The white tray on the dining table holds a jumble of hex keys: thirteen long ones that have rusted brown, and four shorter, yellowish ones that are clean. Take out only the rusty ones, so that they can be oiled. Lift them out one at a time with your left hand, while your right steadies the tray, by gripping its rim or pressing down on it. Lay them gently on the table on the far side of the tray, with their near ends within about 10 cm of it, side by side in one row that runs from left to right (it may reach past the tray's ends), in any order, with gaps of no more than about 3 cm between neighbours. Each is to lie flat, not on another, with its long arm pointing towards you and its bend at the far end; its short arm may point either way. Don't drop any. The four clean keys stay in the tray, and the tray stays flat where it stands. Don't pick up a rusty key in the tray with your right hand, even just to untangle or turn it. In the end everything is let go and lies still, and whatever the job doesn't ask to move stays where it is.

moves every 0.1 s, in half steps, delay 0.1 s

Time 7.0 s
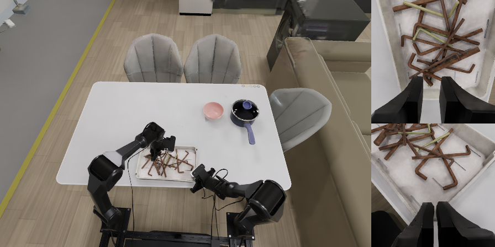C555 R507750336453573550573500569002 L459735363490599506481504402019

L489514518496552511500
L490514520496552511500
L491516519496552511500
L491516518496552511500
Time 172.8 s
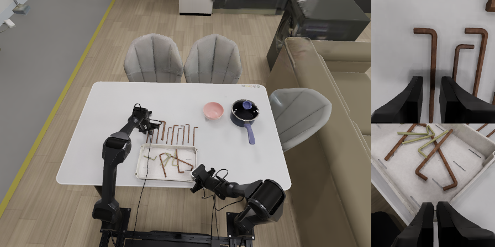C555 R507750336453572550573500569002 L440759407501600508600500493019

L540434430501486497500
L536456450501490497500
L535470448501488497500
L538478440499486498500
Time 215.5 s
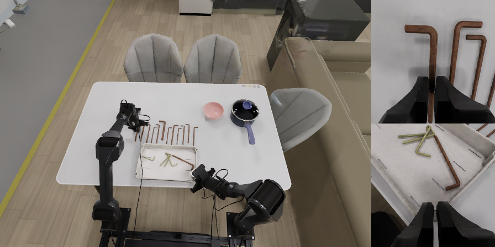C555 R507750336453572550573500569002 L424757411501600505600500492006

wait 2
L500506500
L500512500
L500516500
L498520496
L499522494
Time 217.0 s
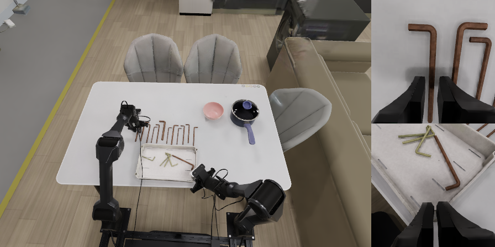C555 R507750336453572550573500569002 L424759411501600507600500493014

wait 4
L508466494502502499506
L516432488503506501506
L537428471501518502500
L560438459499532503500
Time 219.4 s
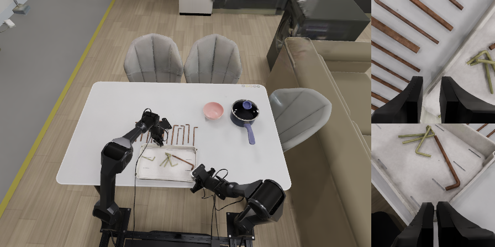C555 R507750336453572550573500569002 L459748386503600501543500410019

L561498460498552496500
L562498458498552496500
L560498459498552496500
L559500457498552496500
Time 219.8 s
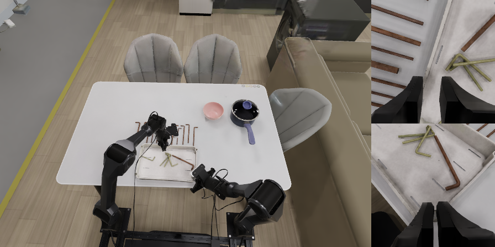C555 R507750336453572550573500569002 L468748380504600500516499401019

L559500457498554496500
L561500456498554496500
L561500456498552496500
L567500453497552495500
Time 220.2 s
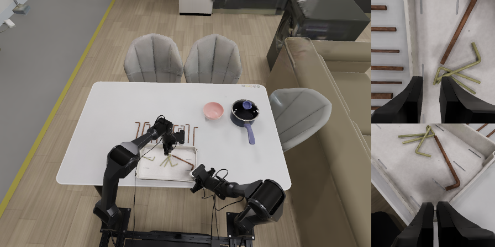C555 R507750336453572550573500569002 L476748374505600499487499401019

L570498452497550495500
L554498464497536495500
L548508466498526496500
L543518469496518497500
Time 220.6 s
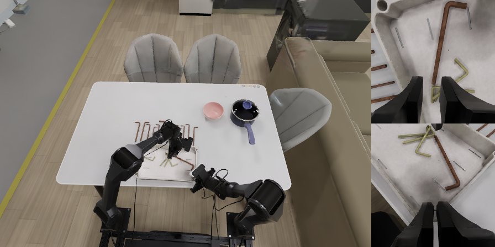C555 R507750336453572550573500569002 L485747368507600498463501407019

L541524470496514497500
L539524471495512498500
L529520478495510498500
L519522484496506500500
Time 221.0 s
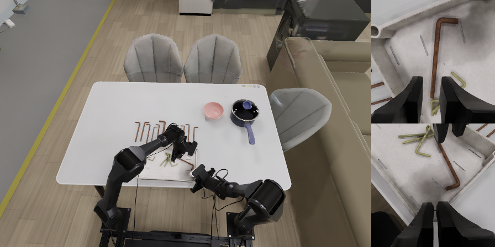C555 R507750336453572550573500569002 L490749365507600498457501410019

L514522491
L512524492
L509526491
L507528490
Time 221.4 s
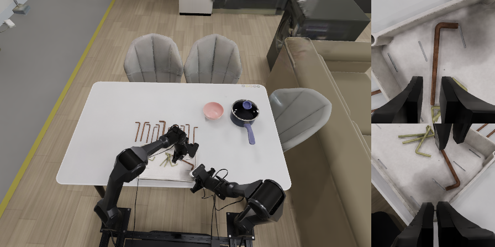C555 R507750336453572550573500569002 L492751364507600498455502411019

L506530489
L506524489
L504518489
L504512489
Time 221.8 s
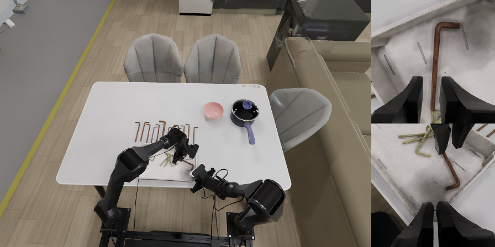C555 R507750336453572550573500569002 L492754364507600498455502411019

L504512489
L504510489
L504510489
L505508491
L504506494
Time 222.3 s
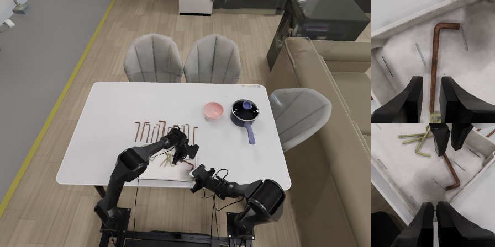C555 R507750336453572550573500569002 L492755363507600497455501411019

L502504495
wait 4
L500508500
L502514499
L502518499
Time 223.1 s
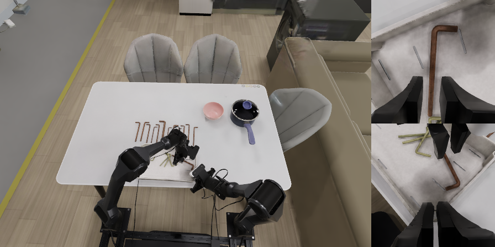C555 R507750336453572550573500569002 L493756363507600496455500411019

L504520498
L504520500
L504518500
L503514501
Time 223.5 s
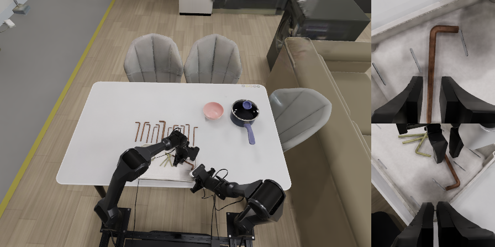C555 R507750336453572550573500569002 L493759362507600496455499411019

L503512501
L503508501
L501506502
L501506502
L501506502
L501506502
L501506502
L500506500
L500506500
L500504500499502498481
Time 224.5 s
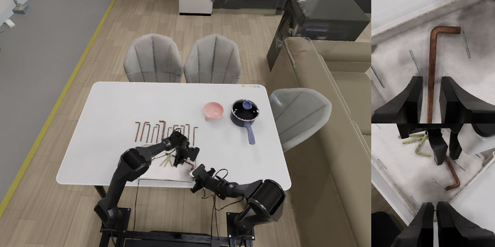C555 R507750336453572550573500569002 L493760362507600496455500411019

L500504500499502498481
L496506497498500501493
L496506497498500501495
L496504497498500501495
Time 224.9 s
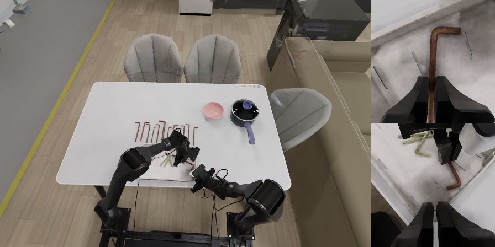C555 R507750336453572550573500569002 L494760363508600497454501411006

L496504497498500501495
L496504497
L496504497
L496494497
L496482497
L496464497
L497444499
L500428500
L505412506
L506428508505498496495
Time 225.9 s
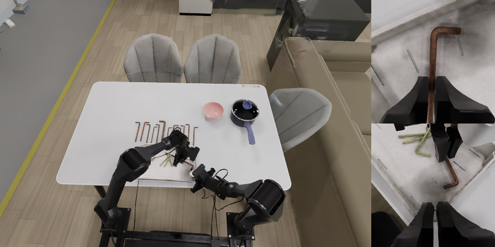C555 R507750336453572550573500569002 L493756361506600494453498412006

L504448509505498497495
L502466508
L502470508
L502470510
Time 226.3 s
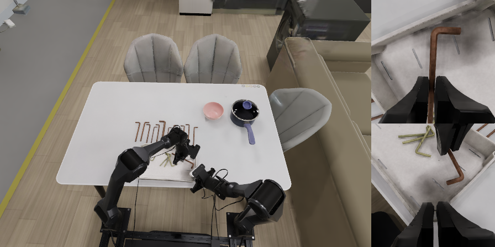C555 R507750336453572550573500569002 L493752361507600494453498412006

L502470508
L502474508
L501484506
L502492504
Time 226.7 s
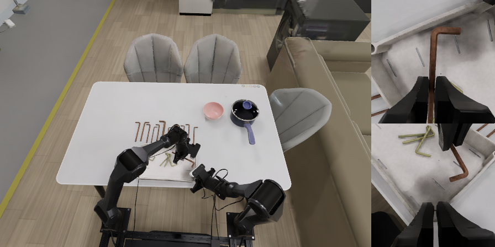C555 R507750336453572550573500569002 L494749362508600496454500411006

hold
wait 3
L474500515500494500495
L447498529500488500495
L440500532498486501495
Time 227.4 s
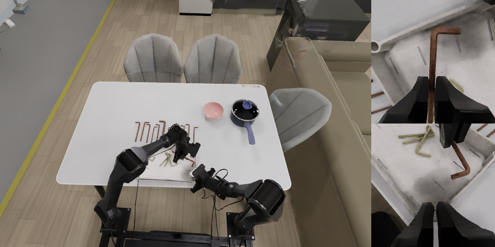C555 R507750336453572550573500569002 L493748363508600497455500411006

L430504539498476501495
L427506538498468501495
L444506526498472501495
L448506526498466501495
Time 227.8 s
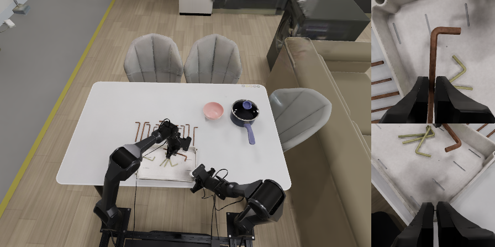C555 R507750336453572550573500569002 L482747369507600497468499405006

L447508529499460503495
L442508532499454503495
L435508535499450503495
L435508535501448502495
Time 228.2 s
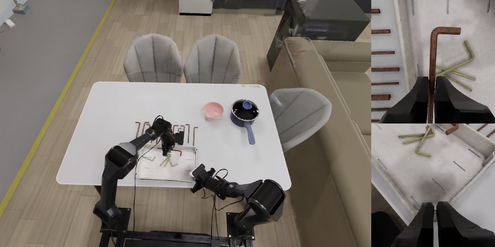C555 R507750336453572550573500569002 L474747374507600498489498401006

L435508535501448502495
L436508534501448502495
L436508534500450500495
L435510535500450500495
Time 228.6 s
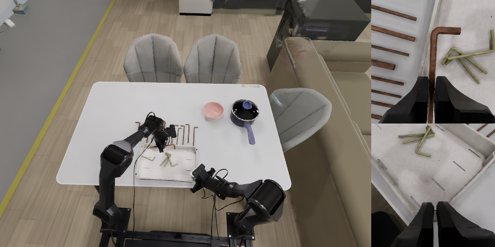C555 R507750336453572550573500569002 L464747379506600500518499402006

L435510535501450502495
L436510534501448502495
L437510536501448502495
L436508539502450499495
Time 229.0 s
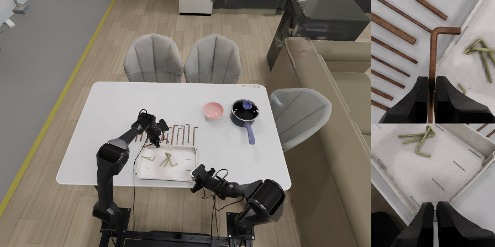C555 R507750336453572550573500569002 L454747385505600501545499411006

L437510540502450499495
L436512539502450499495
L436514539502448499495
L435514539502450499495
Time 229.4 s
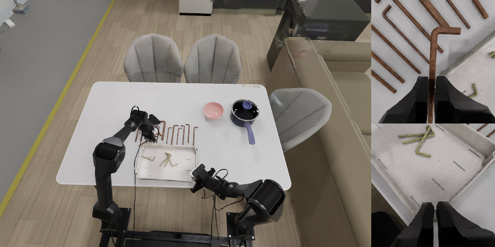C555 R507750336453572550573500569002 L444746390504600504569500427006

L435514541502450499495
L435514539502450499495
L435514539502450499495
L434514538502450499495
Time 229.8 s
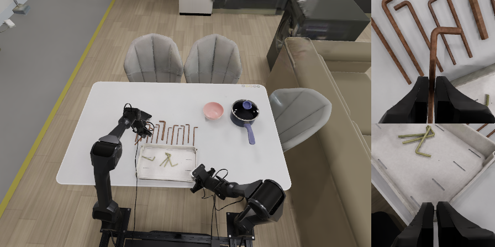C555 R507750336453572550573500569002 L435747396504600506586500450006

L433512536502450499495
L427514538500450500495
L424514540500454500495
L436514532500466500495
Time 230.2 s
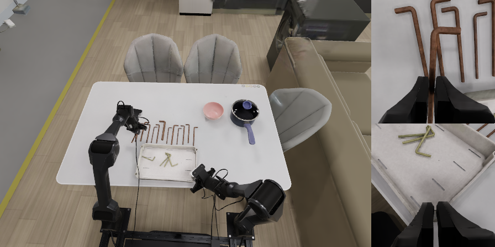C555 R507750336453572550573500569002 L425747402503600508597499476006

L447524525500476500495
L457532520500484500495
L465536519501490502495
L467532520503492501495
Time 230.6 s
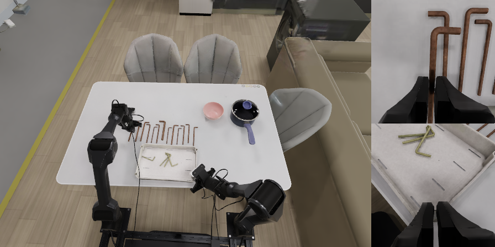C555 R507750336453572550573500569002 L417750406502600507599499489006

L475522518504494500495
L483520515504496500495
L488520512
L492522511
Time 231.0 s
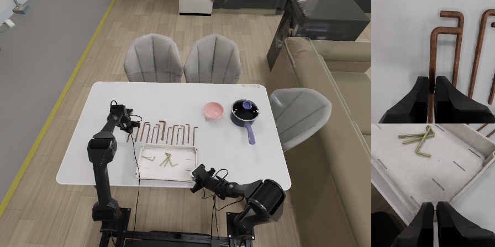C555 R507750336453572550573500569002 L414754407502600507600499492006

L492524511
L493526508
L491526504
L493522503
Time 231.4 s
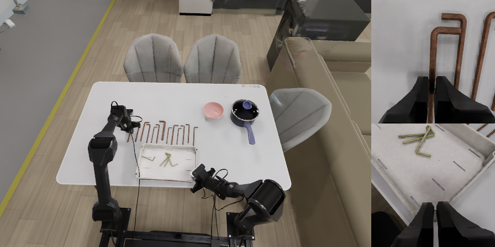C555 R507750336453572550573500569002 L414756408502600508600499492006

L493516503
L493512503
L493510503
L493510503
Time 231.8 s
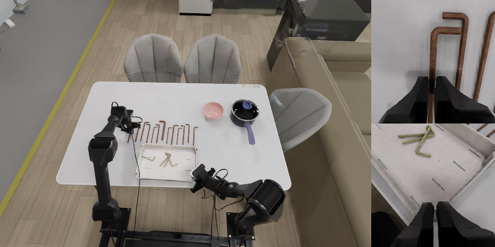C555 R507750336453572550573500569002 L414757408502600508600499492006

L493510503
L494508501
L496506500
hold
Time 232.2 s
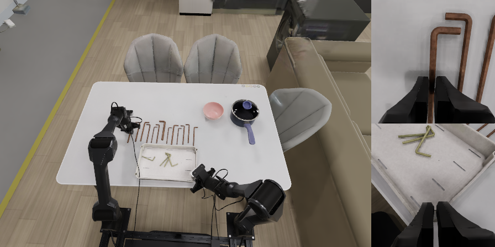C555 R507750336453572550573500569002 L413758408502600509600499493006

hold
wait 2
L500508500
L497516499
L497518499
